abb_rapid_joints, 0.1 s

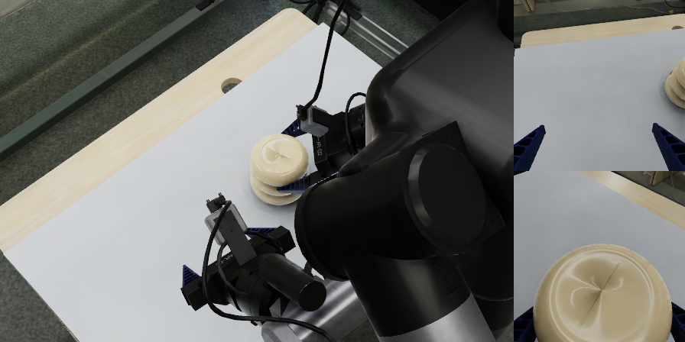R joints -13 -30 50 -83 -48 6 -117, 341 -18 70, 56 65 -51, 76 -65 0, 103. L joints 50 18 -13 -140 10 27 92, 236 218 209, 80 -12 -59, -15 -99 1, 103. Camera -159 511 1203, 39 -36 -85, -69 -73 0
T_ROB_R: MoveAbsJ [-12.6,-30.1,50.0,-82.6,-48.1,6.2,-117.2], vmax, fine, tool0;
T_ROB_R: g_MoveTo 102.5;
T_ROB_L: MoveAbsJ [49.9,18.0,-12.5,-139.7,9.6,27.2,92.2], vmax, fine, tool0;
T_ROB_L: g_MoveTo 103.4;

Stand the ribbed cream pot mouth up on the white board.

T_ROB_R: MoveAbsJ [-12.7,-30.1,50.3,-82.3,-48.1,6.1,-117.3], vmax, fine, tool0;
T_ROB_R: g_MoveTo 103.1;
